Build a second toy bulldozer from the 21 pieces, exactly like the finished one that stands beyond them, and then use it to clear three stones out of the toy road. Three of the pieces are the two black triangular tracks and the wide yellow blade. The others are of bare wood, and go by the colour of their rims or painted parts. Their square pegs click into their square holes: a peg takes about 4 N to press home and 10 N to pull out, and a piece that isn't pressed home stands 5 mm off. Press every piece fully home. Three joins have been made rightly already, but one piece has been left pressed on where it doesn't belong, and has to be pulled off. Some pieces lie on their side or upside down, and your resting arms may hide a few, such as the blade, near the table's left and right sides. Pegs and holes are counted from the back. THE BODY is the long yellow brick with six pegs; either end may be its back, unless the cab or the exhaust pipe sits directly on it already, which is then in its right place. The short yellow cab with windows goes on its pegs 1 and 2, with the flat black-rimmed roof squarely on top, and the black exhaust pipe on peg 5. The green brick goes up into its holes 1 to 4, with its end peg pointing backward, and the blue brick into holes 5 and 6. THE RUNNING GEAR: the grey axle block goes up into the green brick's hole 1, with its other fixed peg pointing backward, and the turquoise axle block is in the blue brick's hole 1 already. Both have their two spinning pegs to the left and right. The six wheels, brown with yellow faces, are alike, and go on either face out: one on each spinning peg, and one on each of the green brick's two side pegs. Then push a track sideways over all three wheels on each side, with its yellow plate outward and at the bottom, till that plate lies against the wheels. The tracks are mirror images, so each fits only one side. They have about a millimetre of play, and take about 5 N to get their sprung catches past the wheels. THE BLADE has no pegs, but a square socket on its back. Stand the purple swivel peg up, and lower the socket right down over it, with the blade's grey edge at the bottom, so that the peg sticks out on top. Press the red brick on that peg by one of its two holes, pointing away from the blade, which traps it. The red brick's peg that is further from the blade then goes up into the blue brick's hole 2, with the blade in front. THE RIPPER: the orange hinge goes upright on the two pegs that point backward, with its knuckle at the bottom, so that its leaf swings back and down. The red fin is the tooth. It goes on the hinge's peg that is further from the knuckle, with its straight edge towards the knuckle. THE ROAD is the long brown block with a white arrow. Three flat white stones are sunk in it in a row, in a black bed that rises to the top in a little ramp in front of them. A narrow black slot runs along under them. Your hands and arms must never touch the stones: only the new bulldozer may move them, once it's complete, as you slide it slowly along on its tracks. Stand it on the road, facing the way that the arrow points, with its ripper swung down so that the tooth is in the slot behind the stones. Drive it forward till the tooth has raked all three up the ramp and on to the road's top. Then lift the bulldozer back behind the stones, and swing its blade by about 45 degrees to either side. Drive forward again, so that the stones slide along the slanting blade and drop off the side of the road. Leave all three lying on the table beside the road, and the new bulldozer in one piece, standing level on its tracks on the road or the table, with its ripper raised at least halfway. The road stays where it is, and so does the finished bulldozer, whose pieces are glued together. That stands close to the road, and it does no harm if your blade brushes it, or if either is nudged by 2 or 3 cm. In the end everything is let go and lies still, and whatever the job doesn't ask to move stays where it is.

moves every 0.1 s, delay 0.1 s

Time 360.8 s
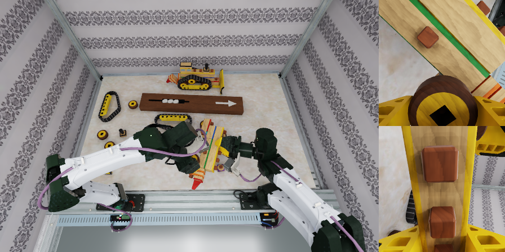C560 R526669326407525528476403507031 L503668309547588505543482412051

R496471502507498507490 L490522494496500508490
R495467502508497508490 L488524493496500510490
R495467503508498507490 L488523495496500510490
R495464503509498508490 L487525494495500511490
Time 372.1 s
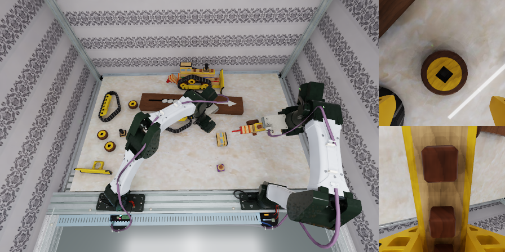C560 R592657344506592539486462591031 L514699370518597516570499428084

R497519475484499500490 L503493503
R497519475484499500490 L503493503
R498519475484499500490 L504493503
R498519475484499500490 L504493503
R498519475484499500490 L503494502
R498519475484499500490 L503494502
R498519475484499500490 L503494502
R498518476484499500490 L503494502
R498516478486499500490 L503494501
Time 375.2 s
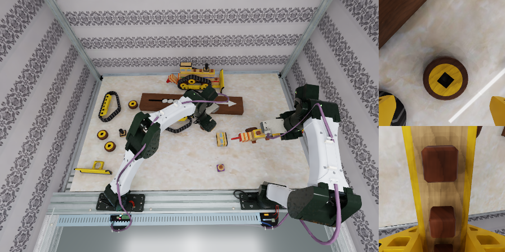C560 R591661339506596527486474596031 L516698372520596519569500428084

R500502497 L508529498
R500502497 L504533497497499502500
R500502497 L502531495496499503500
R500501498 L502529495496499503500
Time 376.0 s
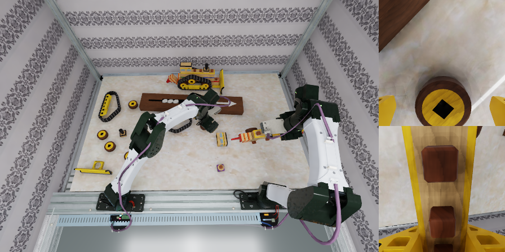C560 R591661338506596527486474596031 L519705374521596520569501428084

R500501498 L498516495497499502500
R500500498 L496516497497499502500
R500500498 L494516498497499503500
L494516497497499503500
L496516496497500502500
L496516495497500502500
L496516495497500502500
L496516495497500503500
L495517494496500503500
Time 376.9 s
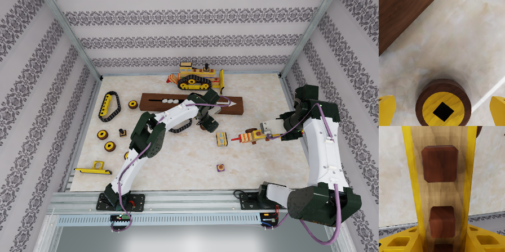C560 R591661338506596526486475596031 L519705374521595521569501428084

L495516494496500503500
L495516494496500503500
L495516494496500503500
L495517494496500503500
L495517494496500503500
L496515495497500503500
L496513495497500502500
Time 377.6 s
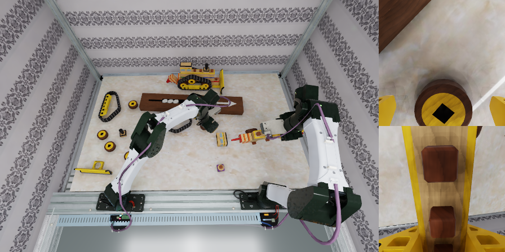C560 R591661338506596526486475596031 L519706374521596521569501428084

L496512495497500502500
L496512495497500502500
L496512495497500502500
L496512495497500502500
L496512495497500502500
L496512495497500502500
L497510496
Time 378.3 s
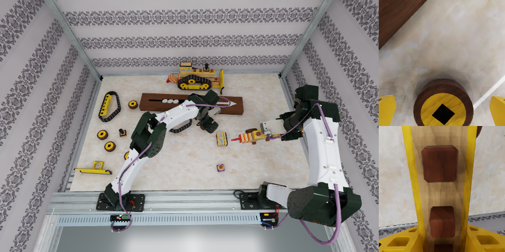C560 R591661338506596526486475596031 L518708373520596519569500428084

L498505497
hold
hold
L500498500
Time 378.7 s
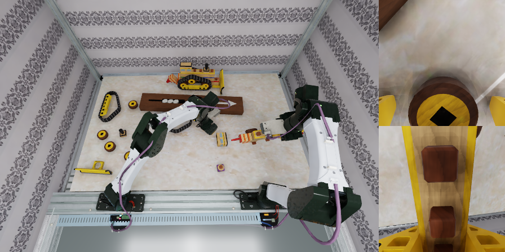C560 R591661338506596526486475596031 L518710373518597518569500428084

L500498500
L500498500
L500498500
L500498500
L500498500
L500498500
L500498500
L500498500
L500498500
L500498500
L500498500
L500498500
L500498500
L500498500
hold
hold
L500498500
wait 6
L500499500500499500460
L500499500500500500460
L500498500500500500460
L500498501501500500460
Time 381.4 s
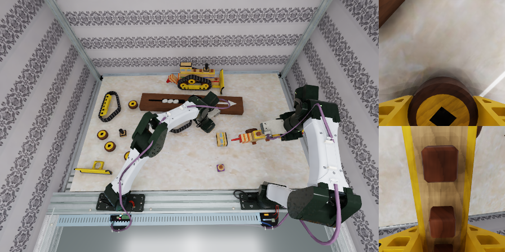C560 R591661338506596526486475596031 L518710373519597518569500428051

L500498501501500500460
L500498501501500500460
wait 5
L500491501
L500483501
R495500504500497498490 L499468501500499499490
R491500508500494496490 L499453501500498498490
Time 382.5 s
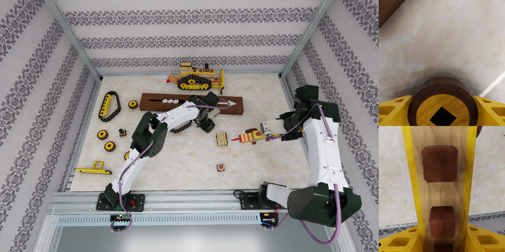C560 R591661338506596526486475596031 L518709372519597517569500428051

R491500509501493496490 L500452502500498497490
R486499515502491493490 L497449503499494490490
R481498521503488491490 L493450503496490485490
R473496527505485488490 L490450502494487480490
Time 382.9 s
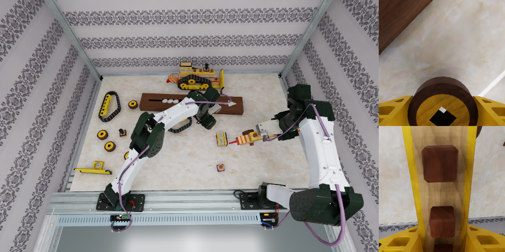C560 R586661339508596526475477594031 L518701373521596518570498429051

R470495532507485488490 L491453502492486478490
R469493534509487487490 L495456500492487475490
R467492534511488488490 L500456501493488473490
R479492528510494491490 L505464500495492478490
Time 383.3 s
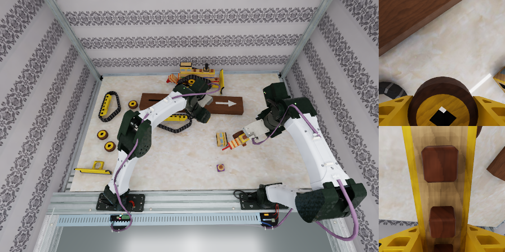C560 R572661344512594532449478583031 L511690373535592515579479442051

R477492526510494492490 L506461502496493478490
R473490526511493492490 L505458502497493476490
R474491525511494493490 L504463500497495479490
R468490524512493494490 L501458500497494478490
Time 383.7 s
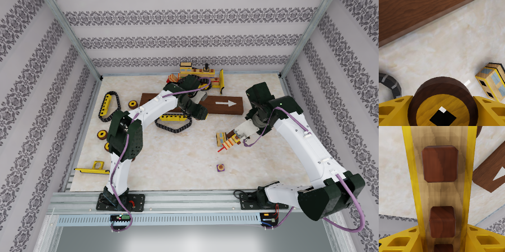C560 R563660347514591539437478574031 L508684372547587513580464451051

R467489523513494494490 L501454501498494476490
R469489521513494494490 L501459499498495478490
R465488520514494495490 L500456498497496477490
R463487518515494495490 L500453498498496476490
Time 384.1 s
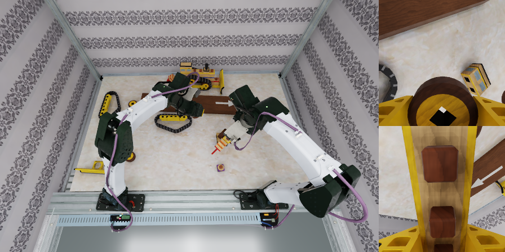C560 R554659348513588545428477566031 L506678372558581514577452458051

R464487517514495496490 L499456496498497478490
R461486515515494497490 L497454494498497477490
R460485513516495498490 L497452494498498476490
R460485512516495498490 L496455493498499477490
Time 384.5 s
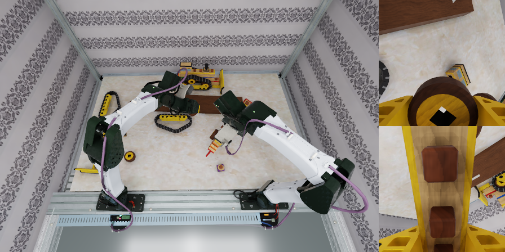C560 R541657347511583554418476552031 L502670369570570515570437466051

R458484509517494500490 L495453491498499476490
R458483507517495500490 L493453488498500476490
R459482506517495501490 L493453486498501477490
R457483503517495501490 L492451484498502476490
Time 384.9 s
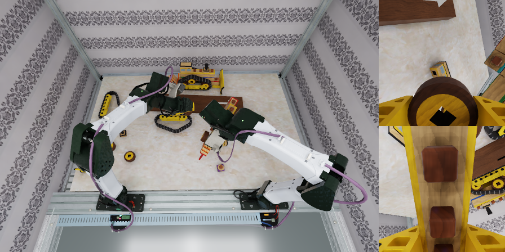C560 R529655343504578562411474538031 L497663365580558515560425474051

R457482501517495502490 L490452481498503476490
R458481500517496503490 L490455479498504477490
R461481499516497505490 L493458479499505478490
R467482501515499505490 L497462480500505480490
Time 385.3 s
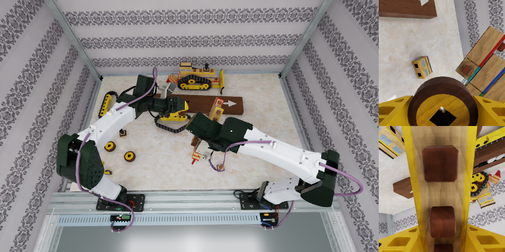C560 R519653338498573568407473526031 L492656360587546514549415479051

R472483502514500505490 L499467482501506483490
R475484504513502505490 L500469485502505485490
R480485507512503505490 L501472491503505488490
R482486508511504506490 L505477494503504491490
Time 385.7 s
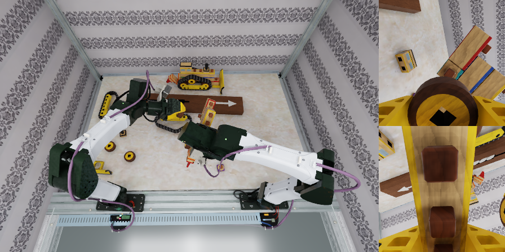C560 R512652334493570571406471518031 L491652355592536512538409481051

R484486508511504506490 L509481497504504493490
R484486507510503506490 L510485497504504494490
R483487506510503505490 L512487496504504495490
R483487506510503505490 L513488496504504495490
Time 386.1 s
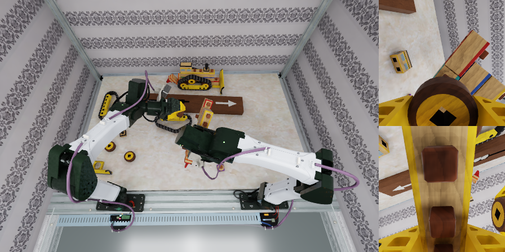C560 R510651333490568573406470515031 L492651355593533512535408481051

R483487506510503505490 L515489496504504496490
R484487507510504506490 L513490497504503496490
R486487509509504506490 L510490499504502497490
R488488511509505506490 L507491501504502497490
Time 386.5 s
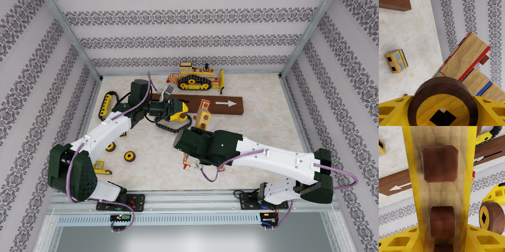C560 R508651331489566574405470513031 L494651354594532511534408481051

R489488511508505506490 L506490501504502497490
R489488511508505506490 L506490501504502497490
R490489511508505506490 L506491501504502497490
R490488511508505506490 L506491500504502497490
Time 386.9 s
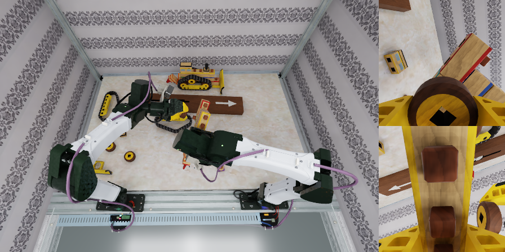C560 R508651331489566574406470513031 L494651354594532511533408480051

R490488511508505506490 L505491500503502498490
R490489511508505505490 L505491500503502498490
R490489511508505505490 L505491500503502498490
R490489511508505505490 L505491500503502498490
R490489511508505505490 L506491500503502498490
R490489511508505505490 L505491500503502498490
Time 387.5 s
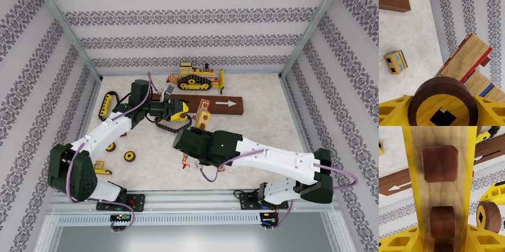C560 R508650332489566575406469513031 L495651354594532511533408480051

R491490510507505505490 L505491500503502498490
R495491507506503504490 L505491500503502498490
R498494504504502503490 L506490500503502498490
R499496502503501501490 L506490500503502498490
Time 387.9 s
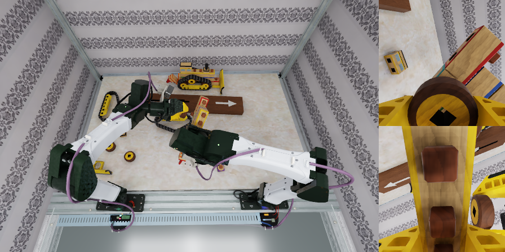C560 R505649334489562578407466514031 L495651354594532511533408480051

R500497501 L505491500503502498490
R501498501 L504491501503502498490
R500498501 L504491501503502498490
R501498501 L504491501503502498490
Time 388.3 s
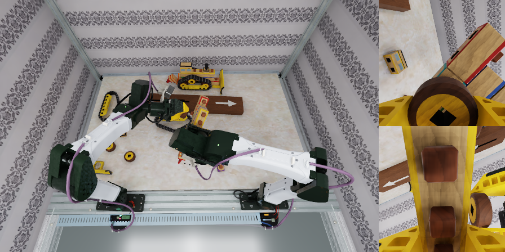C560 R505648334489561578407465514031 L495651354594532511533408480051

R500498501 L504491501503502498490
L504491501503502498490
R501498501 L504491501503502498490
L504491501503502498490
R500498501 L503492501503502498490
L502495500
R501498501 L501498500
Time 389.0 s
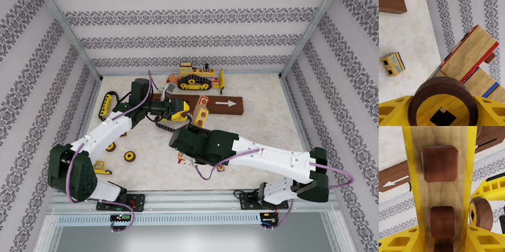C560 R505648334489561578407465514031 L496649354595530511532408478051

R501498501
hold
hold
hold
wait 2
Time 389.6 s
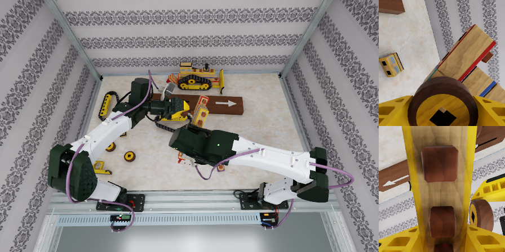C560 R505648334489560579407465514031 L496648354595530510531408477051

L500502500
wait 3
L502502501
L504504502501499499490
L506505502
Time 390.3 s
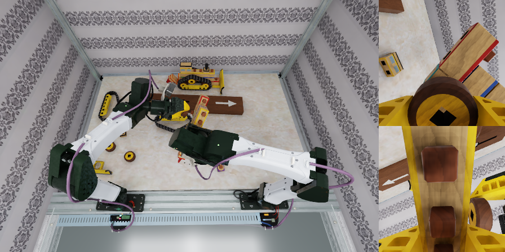C560 R505648334489560579408465514031 L496648354595529510531408476051

L507506502
L504509501
L501511501497497501490
L499511501497497501490
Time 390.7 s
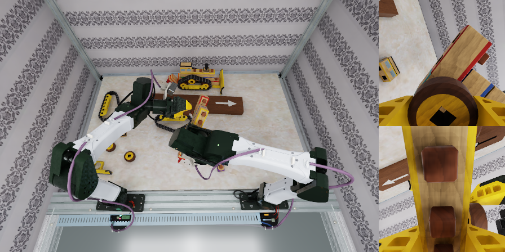C560 R505648334489560579408465514031 L498647355596527509528408472051

L499511500496497502490
L499512500495497502490
L498513500495497502490
L498513500495497502490
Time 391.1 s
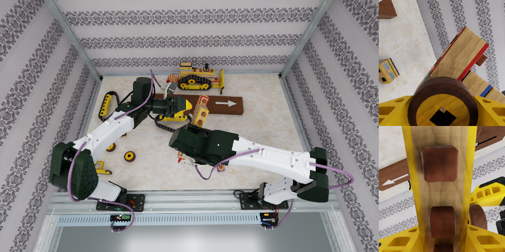C560 R505648334489560579408465514031 L498646355596526510528408471051

L498513500495497502490
L498513500495497502490
L498513500495497502490
L498513500495497502490
L498513499495497502490
L498513499495497502490
L498512500496497502490
L499509501497497502490
L499508501497497502490
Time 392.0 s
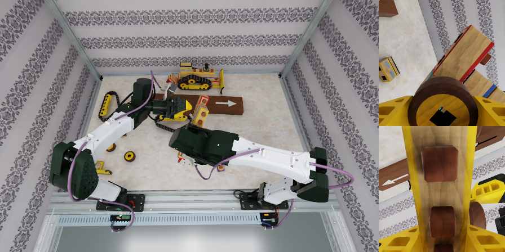C560 R505648334489560579408465514031 L498647355596526510528408473051

L499508501497497502490
L499508501497497502490
L498508501497497502490
L498508501497497502490
L498508501497497502490
L498508501497497502490
L499508501497497502490
L499507500498498502490
L499505500
L499504499
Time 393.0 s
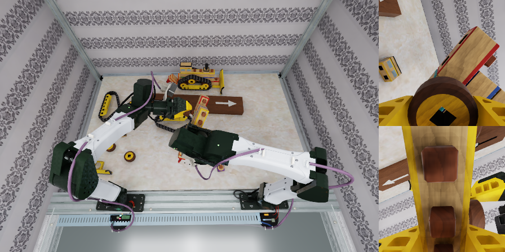C560 R505648334489560579408465514031 L498649355596527511529408475051

L499504499
L499504499
L499504499
L499504499
L499503499
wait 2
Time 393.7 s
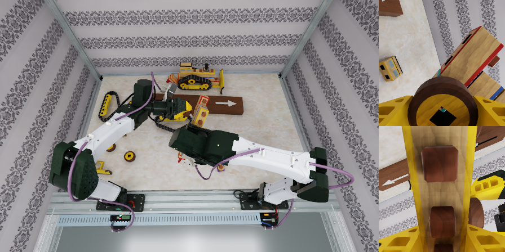C560 R505648334489560579408465514031 L498649355595528511530408475051

hold
L501501498
L502501498
L503501498
L503500499
L503500499
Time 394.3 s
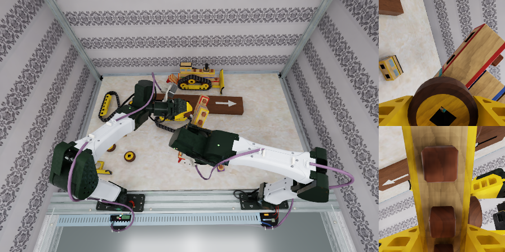C560 R505648334489560579408465514031 L499650355595529511531408476051

L503500499
L503500499
L504499500499500500490
L504498500
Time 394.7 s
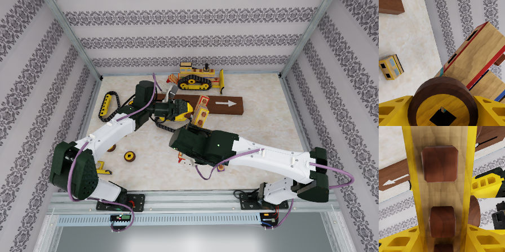C560 R505648334489560579407465514031 L499651354595529511531408476051

L503498500
L503498500
L503498500
L503498499
L503498499
L503498500
L503498500
L503498499
L503498499
L503498499
L503498500
L503498500
L503498499
L503498499
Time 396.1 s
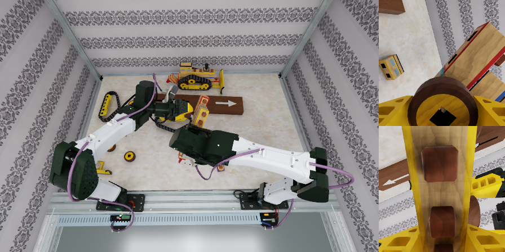C560 R506648334490560579407465514031 L499651354595530511532408477051

L503498500
L503498500
L503498500
L503498499
L503498500
L503498500
L503497499
L503497500
L503498500
L503498500
L503497500
L502498499
L503497500
L503496500501501499490
L503496500
L503495500
L503495500
L503495500
L503495500
L503495500
L503495500
L503496500
L503496500
L503496500
L502496500
